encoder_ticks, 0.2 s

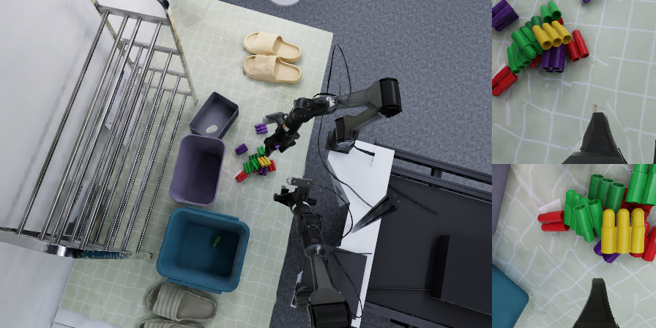R joints 14 71 -41 28 46 50, 230 -162 115, 19 43 -88, -73 -54 -42, 56. L joints -69 80 -47 11 22 4, 146 -34 130, 27 -55 -79, -96 -18 -21, 44. Camera 239 219 1309, 6 -25 -97, -97 -26 0
2207,2859,1584,2370,2575,2613,56,1268,2958,1514,2177,2299,2091,44

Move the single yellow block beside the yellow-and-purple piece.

2224,2869,1590,2348,2553,2639,57,1268,2958,1514,2177,2299,2091,45
